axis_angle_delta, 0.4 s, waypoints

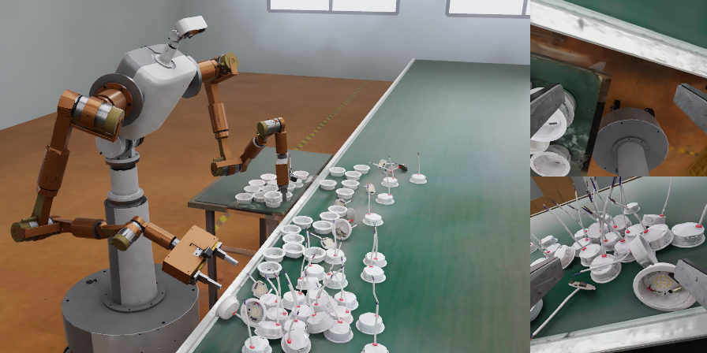R 427 -459 108, 93 0 -37, -11 -96 -27, 84. L 363 247 64, 8 2 -100, 28 -96 0, 84. Camera 991 -1671 874, -33 88 -34, 94 35 0

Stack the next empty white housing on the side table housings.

right rotation: -0.96 -0.16 0.23 0.1; gripper: 8.4
left position: 7.7 -7.6 1.0; rotation: 0.08 -0.08 0.99 4.2; gripper: 8.4
